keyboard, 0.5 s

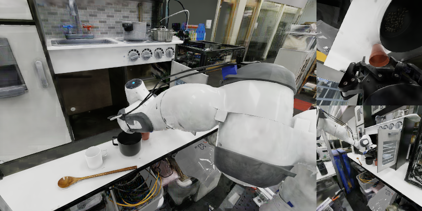R -53 536 697, 11 92 37, -97 2 23, 88. Camera 540, 2 49 87, 100 -4 0

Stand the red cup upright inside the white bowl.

> d1 f4 w1 k1
